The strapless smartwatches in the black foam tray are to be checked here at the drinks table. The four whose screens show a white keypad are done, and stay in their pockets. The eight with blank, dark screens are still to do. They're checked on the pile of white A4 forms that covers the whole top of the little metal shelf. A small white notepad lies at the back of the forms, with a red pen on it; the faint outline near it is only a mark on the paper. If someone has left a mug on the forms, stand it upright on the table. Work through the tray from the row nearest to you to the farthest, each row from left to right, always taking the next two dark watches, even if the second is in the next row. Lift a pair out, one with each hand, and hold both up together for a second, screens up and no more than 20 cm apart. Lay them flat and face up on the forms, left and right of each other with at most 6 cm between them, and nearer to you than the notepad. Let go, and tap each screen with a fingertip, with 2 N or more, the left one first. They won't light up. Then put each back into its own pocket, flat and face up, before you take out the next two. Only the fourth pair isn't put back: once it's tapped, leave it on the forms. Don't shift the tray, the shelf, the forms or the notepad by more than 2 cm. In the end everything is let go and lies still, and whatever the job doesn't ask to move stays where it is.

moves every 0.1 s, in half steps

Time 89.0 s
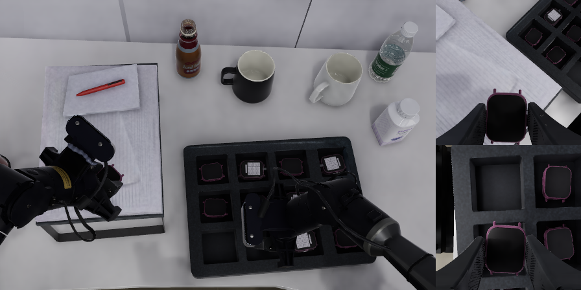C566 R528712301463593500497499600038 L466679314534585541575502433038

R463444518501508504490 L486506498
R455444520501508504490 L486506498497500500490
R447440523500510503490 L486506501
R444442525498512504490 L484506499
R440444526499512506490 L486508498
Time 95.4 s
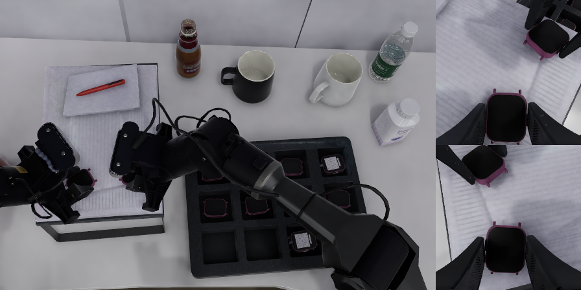C566 R473691320445583509514499599038 L453692317544582535561501421038

R495514496 L499502506
R496508498
R499504498
hold
hold
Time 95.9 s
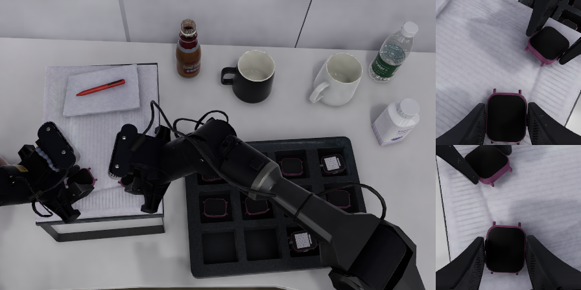C566 R473693320445583508513500599038 L453692318544583535561501421038

hold
hold
R494494499500502500517 L505496504500500500517
R488490501500502500517 L509492505500500500517
R490480500500504500510 L506482505500502500511
R495472504500506500500 L504474505
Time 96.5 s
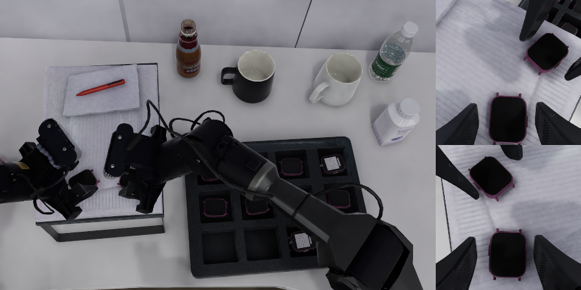C566 R471691319444582508514500599053 L454691319545582536561501421053

R504472502499506498500 L502472499501506502500
R507476502499506496500 L502476493498506501500
R507484502 L501486492497506502500
R506490501 L500494493497504502500
R506496501 L498500494
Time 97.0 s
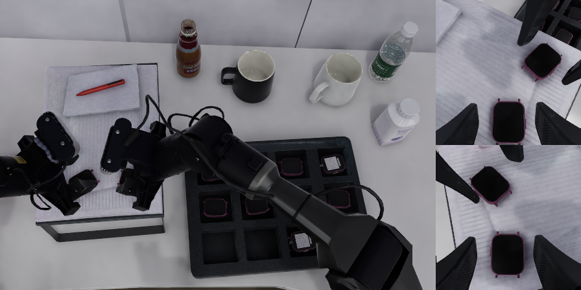C566 R470688320444583509516500599053 L454687319546581536560501420053

R507498502 L498502494
R507496502 L498502494
R507496502 L498502494
R504498502 L498500494
hold
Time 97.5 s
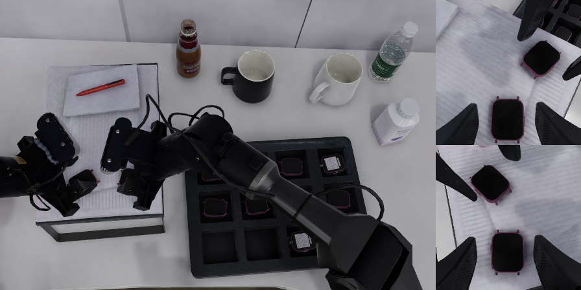C566 R471687320445583509517500599053 L454687319545582534559501419053

hold
hold
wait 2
R502500506 L491504515
R503500510 L482508526
R505500516 L477512533
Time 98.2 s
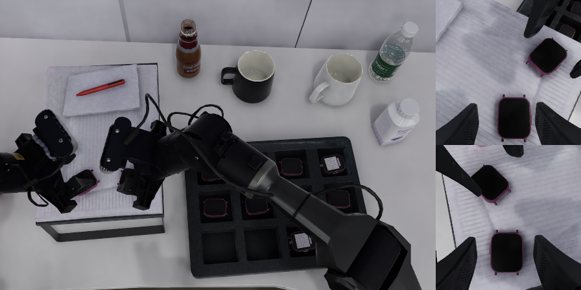C566 R471687320446583509517500599053 L452688321545583534559501419053

R507500522 L477512535500504500500
R508500530 L485518527
R508500530 L492524516
R506500528 L496530505
R505500524 L497536502
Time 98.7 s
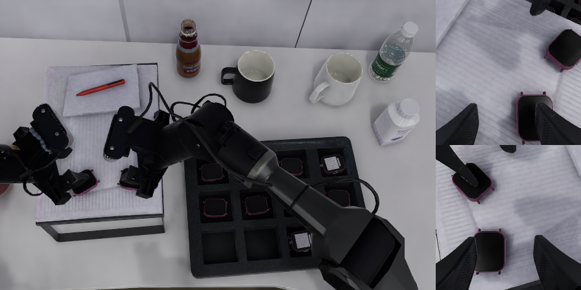C566 R472688325446584510517499598053 L450692324545583532557500418053

R503502518 L496528501
R503504513 L496520501
R502508509 L496520501
R501512504 L496520501
R500516503 L497500502
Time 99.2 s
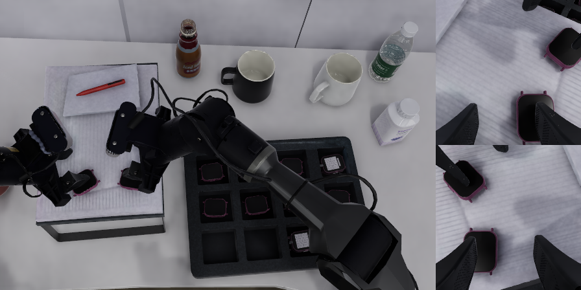C566 R472689327447584510517499599053 L450693324547582533557500418053

R500522503 L500480503500500500500
R501530504 L502468503
R502534506 L504460502
R502524506 L507468492
R504522505 L509478485
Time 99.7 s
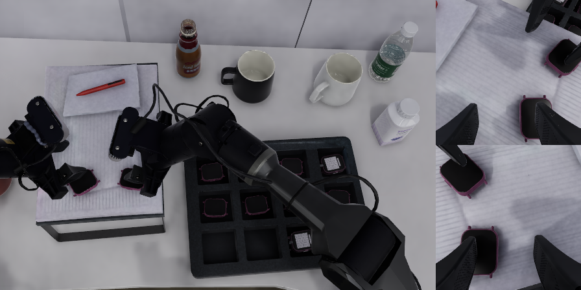C566 R473692327445583509516500599053 L450687325546582533558501418053

R504522505 L516488478
R505522506 L519490473
R502500506 L519496473
R501478504 L518504471
R501466502 L515510476
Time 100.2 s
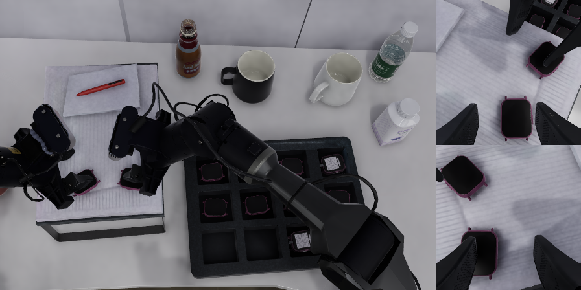C566 R472690327445583509516500599053 L453686320546583532557500418053

R500458497 L511510481
R498470481 L505510491
R497484467 L502512496
R494498459 L502514499
R497504460 L501516502
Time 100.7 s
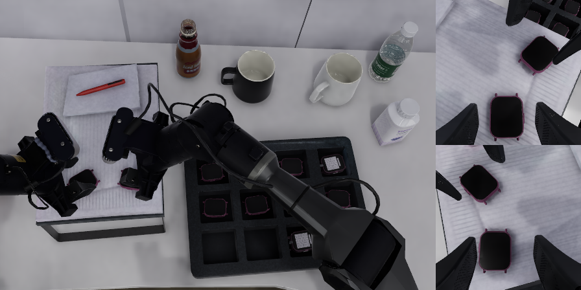C566 R472687322447584508516500599053 L454688318546583531557499418053

R497514477 L501518502
R498520491 L501520502
R498514501 L503514500
R498512501 L504512502
R498508501 L505512504
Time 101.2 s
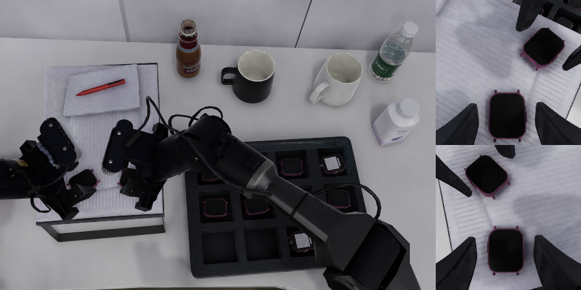C566 R472691320447584509517501598053 L453692318545583532557500418053

R498510501 L505514504
R498510501 L504512502
R498510501 L504514502
R497510500 L504516502
R497506500 L504514502
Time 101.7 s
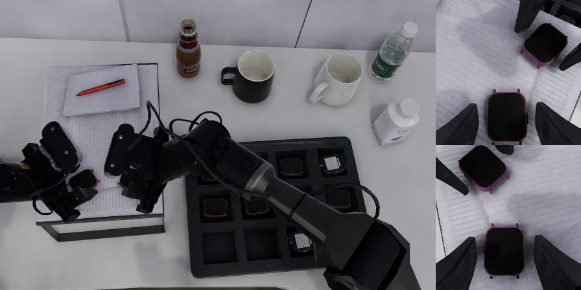C566 R472694320448585509517500598053 L453694318545583532557500418053

L502510503
R496498498 L502506503
R497496500 L504504502
R497494500 L504504502
R497494500 L502504503
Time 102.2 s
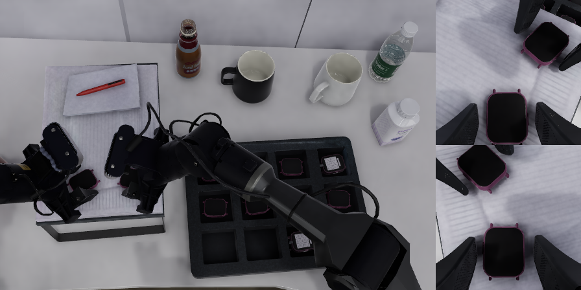C566 R472695320447585509517500598053 L454695318546583533557501418053

R497494500 L502504503
R499496498
R500496500
hold
hold
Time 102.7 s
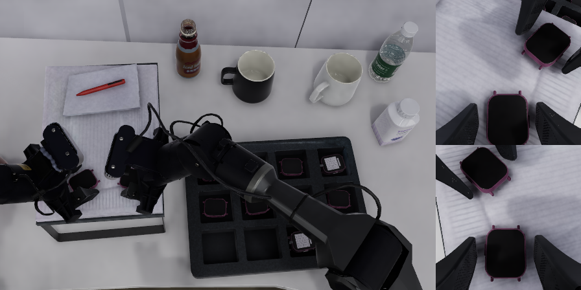C566 R471694320446584509517500599053 L454695318546582533557501418053

hold
hold
R500500500500502500474 L500500500500500500474
R500500500500502500474 L500500500500500500474
R500500500500502500487 L500500500500500500486
R500500500500502500491 L500500500500500500490
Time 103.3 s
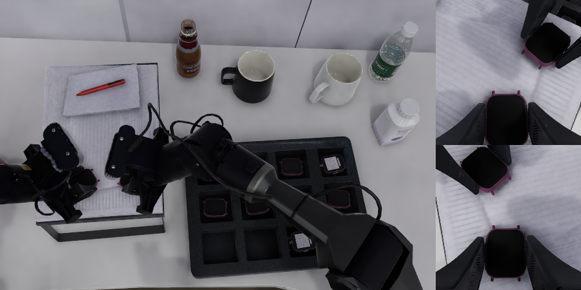C566 R471694320446583510517500598038 L454695318546582533557501418038

R500492500500500500491 L500490500500500500490
R500484500500500500491 L500482500500500500490
R500468500 L502468499
R502456499 L500454497
R520460493499498496490 L507454492498502501490
R536470488500496493490 L510456490498504504490
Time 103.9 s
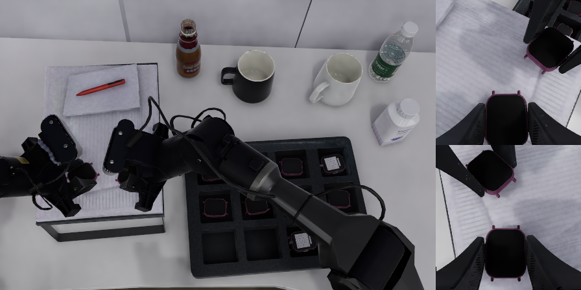C566 R472688319445583509517500599038 L455690319547582533557500418038

R561488481500492490490 L520464487498508507490
R577502476499490488490 L525468486498510507490
R587518476499488486490 L529476485496510508490
R588524473497486487490 L532482486496510508490
R573522474497488490490 L526488488498508507490
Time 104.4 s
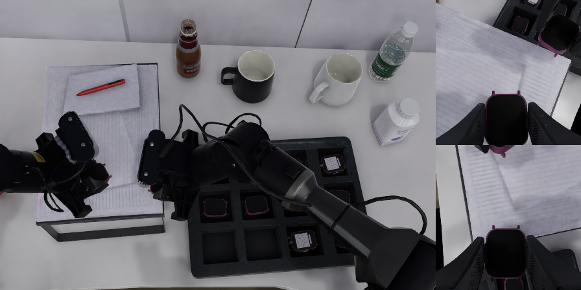C566 R487689315450586507511499599038 L461685317546584528551501414038

R572524472497488490490 L526490488498508507490
R574528471497488490490 L529492488496510505490
R576530471495488491490 L531492488496510505490
R578532470497488492490 L533494487496510505490
R578534470497490492490 L536494488498510507490
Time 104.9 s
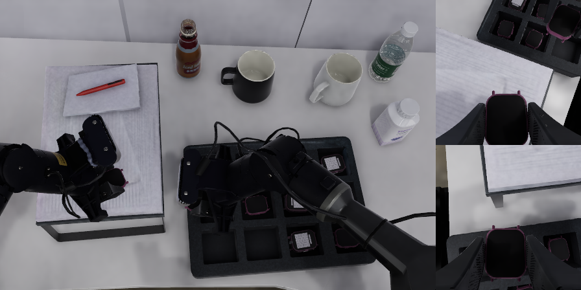C566 R502694310455589502504500600038 L469684314546586523544501410038

R578536470500488493490 L536494488499510506490
R551524481499492496490 L521494491498506504490
R548526483499492496490 L522496493500506503490
R554532481499492496490 L531496491500508503490
R564538478501492494490 L537498489501510504490
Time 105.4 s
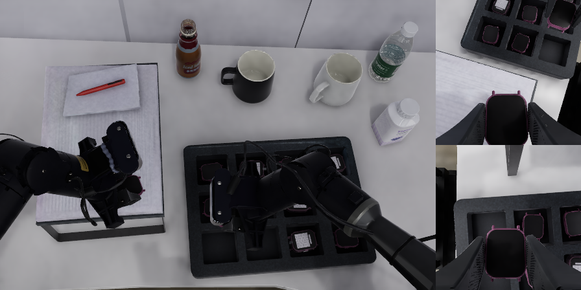C566 R515700305459591499499500600038 L476685311546587518537499407038

R567544476501492494490 L543498490501512504490
R566548477501492494490 L547500489502512503490
R554542481501492494490 L542500493502510503490
R548548483501492494490 L548502493504510502490
R546554485499494496490 L555504490504512502490
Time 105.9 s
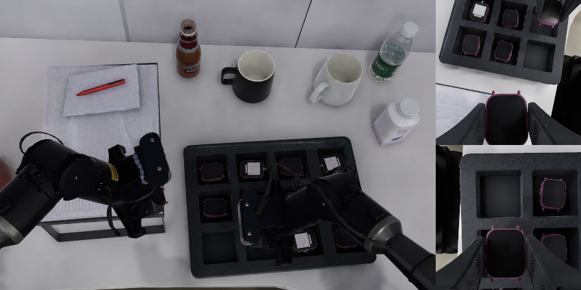C566 R528710300463593498494500600038 L486687307545589512527499404038

R531560488 L563508487504514502490
R516560495 L565512486504514502490
R504554499 L561514488504512502490
R501550502 L557514489504512502490
R500536500 L539508495504506502490
